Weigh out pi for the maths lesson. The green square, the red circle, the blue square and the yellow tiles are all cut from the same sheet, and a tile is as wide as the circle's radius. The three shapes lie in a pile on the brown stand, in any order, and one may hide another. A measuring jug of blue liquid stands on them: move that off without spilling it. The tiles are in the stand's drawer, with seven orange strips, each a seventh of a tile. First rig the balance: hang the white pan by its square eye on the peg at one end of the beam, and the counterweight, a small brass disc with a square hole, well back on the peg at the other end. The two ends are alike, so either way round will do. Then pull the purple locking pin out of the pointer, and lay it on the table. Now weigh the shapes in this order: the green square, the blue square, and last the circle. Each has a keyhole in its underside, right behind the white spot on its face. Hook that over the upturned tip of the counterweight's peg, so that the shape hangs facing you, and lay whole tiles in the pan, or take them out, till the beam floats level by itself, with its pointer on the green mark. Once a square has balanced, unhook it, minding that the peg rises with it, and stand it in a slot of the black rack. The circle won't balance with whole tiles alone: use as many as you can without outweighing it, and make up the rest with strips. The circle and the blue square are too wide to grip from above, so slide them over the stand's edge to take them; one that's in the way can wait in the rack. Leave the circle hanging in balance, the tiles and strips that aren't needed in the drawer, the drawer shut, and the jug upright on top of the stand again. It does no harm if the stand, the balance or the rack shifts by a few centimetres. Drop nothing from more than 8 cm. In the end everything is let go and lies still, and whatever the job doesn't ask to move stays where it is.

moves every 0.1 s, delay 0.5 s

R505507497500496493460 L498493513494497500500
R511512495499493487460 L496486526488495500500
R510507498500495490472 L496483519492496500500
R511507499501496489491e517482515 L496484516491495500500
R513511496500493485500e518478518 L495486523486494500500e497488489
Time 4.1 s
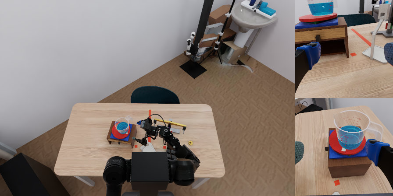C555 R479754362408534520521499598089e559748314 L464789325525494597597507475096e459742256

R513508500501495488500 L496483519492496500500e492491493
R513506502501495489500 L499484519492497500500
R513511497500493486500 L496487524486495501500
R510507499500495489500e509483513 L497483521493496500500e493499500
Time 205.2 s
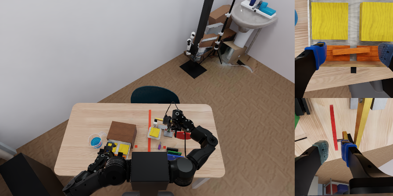C555 R547762371521597509519487597021e576717328 L445789339509587549599499483078e418719273

L501509500501499500500
L502506501
L502506501
L501506501
L502506501
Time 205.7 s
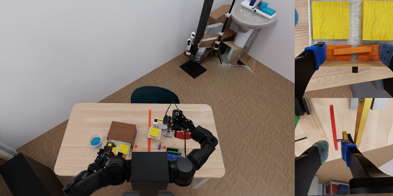C555 R547762371521597509519487597021e576717328 L444791338508587548598500483078e418720273

L501507501
L501504501
hold
L502500500500500499476
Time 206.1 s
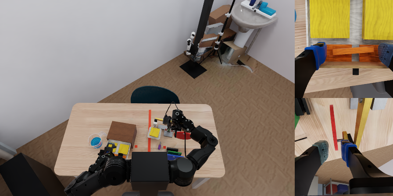C555 R547762371521597509519487597021e576717328 L444793339508587549599501483078e419722273

L502500500500500499476
L501500500500500499487
L501500501500500499493
L500500500500500500493
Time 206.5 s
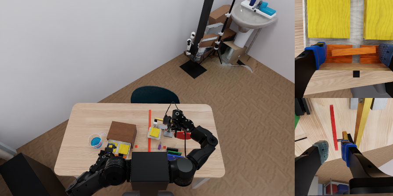C555 R547762371521597509519487597021e576717328 L444795339508587549599500483073e420723273

L500500500500500500493
hold
hold
hold
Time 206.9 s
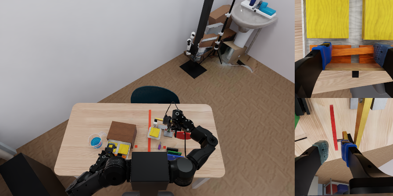C555 R547762371521597509519487597021e576717328 L445795339509587549599500483062e420723273

hold
L500494500
L500488500
L499474500
L498465498
L513475504502503502490
L527492508504504502490
L534497516506505500490
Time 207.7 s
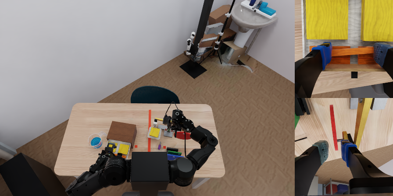C555 R547762371521597509519487597021e576717328 L445792340510586550599499484062e419722273

L534492525510504499490
L535491526510503499490
L536492524509503499490
L537493525510504499490
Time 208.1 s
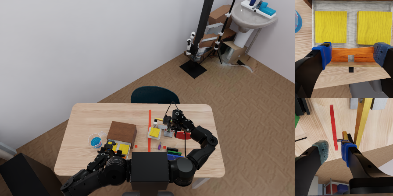C555 R547762371521597509519487597021e576717328 L449784340508586550598501482062e418719274

L536495525510504499490
L534497523508503499490e527532512
L534500522508502498490e529530510
L536502521508502497490
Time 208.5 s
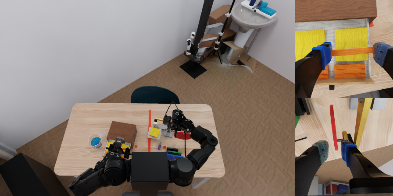C555 R547762371521597509519487597021e576717328 L462783348510581558597504477062e422730278

L536504519508503497490
L535505520508503496490
L534508520508503495490
L533508519508503495490
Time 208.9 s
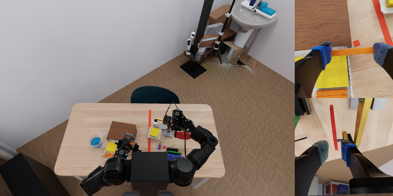C555 R547762371521597509519487597021e576717328 L476783357513573567596508473062e431742284

L533510519507503496490
L533511518507503496490e530512510
L530510517507503496490e528510509
L520506511504502497490
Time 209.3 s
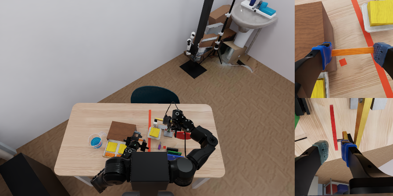C555 R547762371521597509519487597021e576717328 L487786364519565574595507470062e440749288

L515504510503501498490
L515504510504501498490
L516506508504502498490
L513504507503502499490
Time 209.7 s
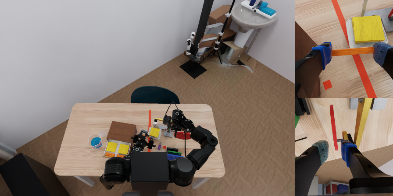C555 R547762371521597509519487597021e576717328 L500791371525556579594505466062e450753292

L510503506502501499490
L509501506
L508502505502501499490
L508501505
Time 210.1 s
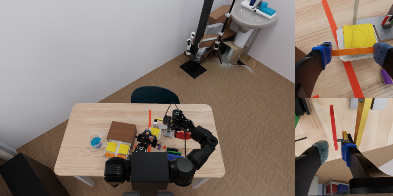C555 R547762371521597509519487597021e576717328 L505793374528552581594504465062e455754295

L507502504502501500490
L507501504e500499510
L504501503e498499508
L500498503
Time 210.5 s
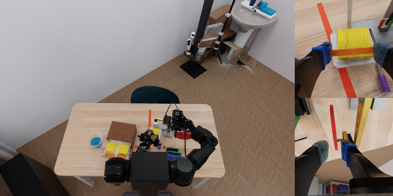C555 R547762371521597509519487597021e576717328 L508794376529549582593504465062e458755297

L497499502
L497500502
L497500502
L498500502
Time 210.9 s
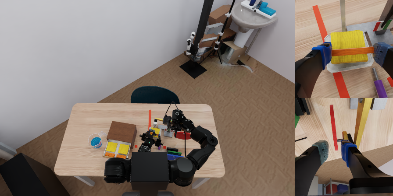C555 R547762371521597509519487597021e576717328 L512794377531548582593503463062e459755299

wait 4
L499502505
L500504510498500500490
L501502508
L503499508
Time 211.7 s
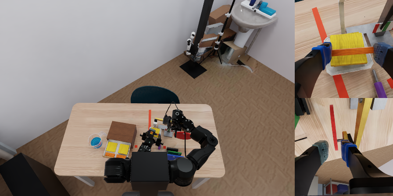C555 R547762371521597509519487597021e576717328 L511794377531548582593504463062e459754300

L503501507499500499490
L502501508498500500490
L503499506e499497511
L503501504e498498509
L502503502
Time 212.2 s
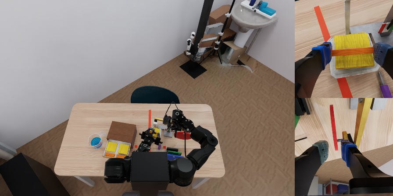C555 R547762371521597509519487597021e576717328 L510796381530550582593504464062e460754302

L500506501
L502506500
L502504500
L504500499
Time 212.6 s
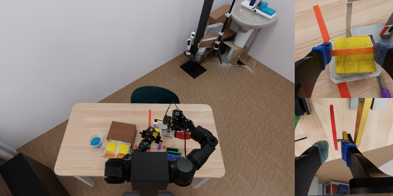C555 R547762371521597509519487597021e576717328 L511797383530551581593503463062e460753305

L504498500
L504498499
L504499499
L504499499
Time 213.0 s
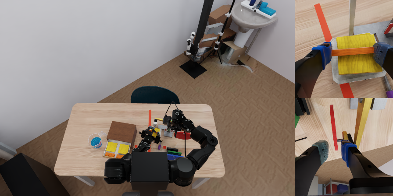C555 R547762371521597509519487597021e576717328 L509799383529551581593504464062e460753306

L503499499
L502499499
hold
hold
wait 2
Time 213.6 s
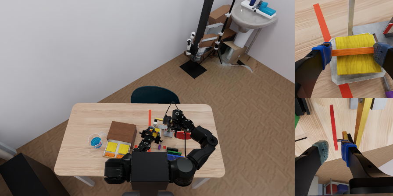C555 R547762371521597509519487597021e576717328 L510799383529551581593504464062e461753306

L500501500500500500521
L500501500500500500521
L500500500500500500514
hold
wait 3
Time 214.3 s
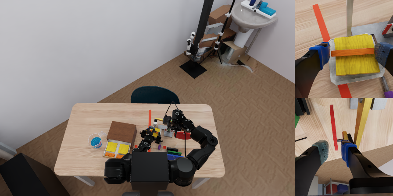C555 R547762371521597509519487597021e576717328 L510798383530551581593504464081e461753306

L496494492
L493488483
L489488472
L486492465
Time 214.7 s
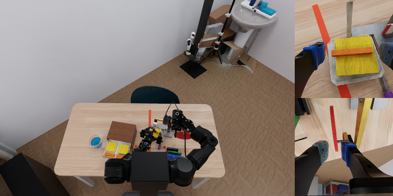C555 R547762371521597509519487597021e576717328 L510798383530551581593504464082e460753305

L486494464
L478486467498495500460
L468479470498491500460
L466485472498493500465
